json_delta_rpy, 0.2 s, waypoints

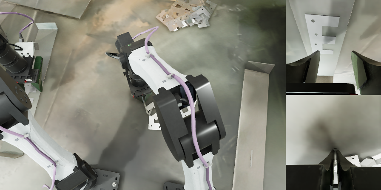R 296 43 13, 0 -4 -100, 44 -90 3, 4. L 259 439 36, -3 -3 -100, 17 -98 2, 60. Camera 67 4 696, 33 6 -94, 17 -99 0

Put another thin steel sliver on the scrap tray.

{"right": {"position": {"x": -8.0, "y": 10.8, "z": 16.0}, "rotation": {"roll": 1.5, "pitch": 1.1, "yaw": -0.4}, "grip": 0.00}, "left": {"position": {"x": 12.0, "y": -69.0, "z": 40.0}, "rotation": {"roll": 0.4, "pitch": -1.8, "yaw": 10.3}}}
